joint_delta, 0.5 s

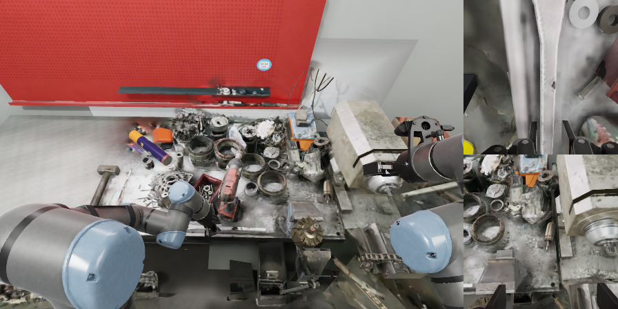R joints -72 -53 -111 -77 81 15, 375 -412 441, 51 -1 -86, 1 -100 1, 87. L joints -102 -103 -134 -22 72 -104, 400 46 24, 10 -34 -94, 99 2 10, 28. Camera -52 -24 959, 67 3 -74, 5 -100 1

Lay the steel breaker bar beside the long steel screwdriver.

R500500500500500500501 L498490496515500498472
